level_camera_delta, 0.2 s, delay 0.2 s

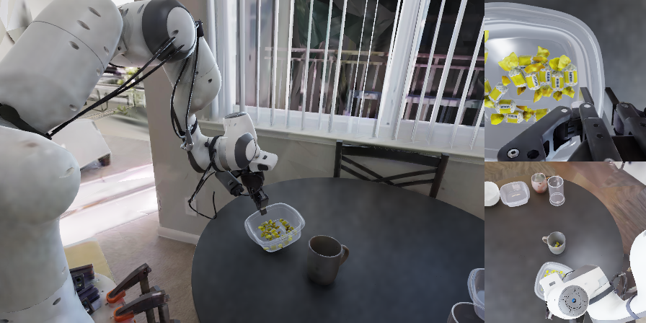R 75 591 911, 26 96 6, -38 5 92, 17. Camera 660, 1 42 91, 100 -2 0

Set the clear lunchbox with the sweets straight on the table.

R516503506489499524483
